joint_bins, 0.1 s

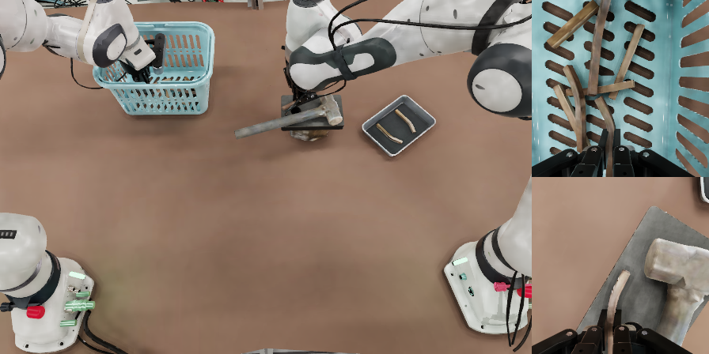R joints 33 27 9 -106 -6 135 107, 478 -103 105, 1 0 -100, -88 -48 -1, 9. L joints -1 32 -17 -114 12 145 67, 582 346 42, 0 -5 -100, -100 2 0, 9. Camera -245 9 1071, 45 -1 -89, -4 -100 -1

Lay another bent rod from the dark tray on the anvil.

128 128 128 128 128 128 128 81 128 128 128 128 128 128 128 64
